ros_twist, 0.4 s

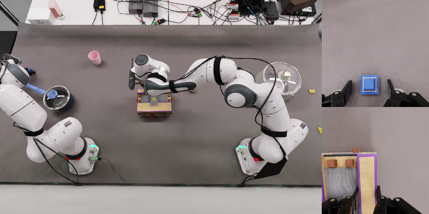R 365 129 100, -1 0 -100, 100 0 -1, 32. L 562 1008 15, 44 -20 -87, -41 -91 0, 65. Camera -154 26 1214, 34 1 -94, 1 -100 -1

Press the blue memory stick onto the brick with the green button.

right_twist: {linear: {x: 0.000, y: -0.002, z: -0.001}, angular: {x: 0.00, y: 0.00, z: 0.01}}
right_gripper: {position: 0.000}
left_twist: {linear: {x: -0.001, y: 0.001, z: 0.002}, angular: {x: 0.00, y: 0.00, z: 0.00}}
left_gripper: {position: 0.064}
